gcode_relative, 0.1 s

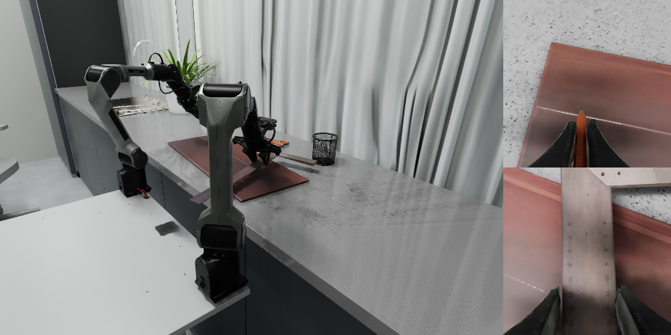R 318 -28 46, 43 19 -88, 34 -94 -4, 37. L 313 363 116, 62 7 -78, 11 -99 0, 7. Camera -288 -780 430, 55 73 -39, 80 -60 0

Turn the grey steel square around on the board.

T1 G91 G1 X7.3 Y-13.4 Z-0.2 A-0.1 B-0.1 C-5.6 S0.0
T2 G91 G1 X8.7 Y-15.7 Z-0.9 A-0.1 B0.8 C-2.3 S0.0
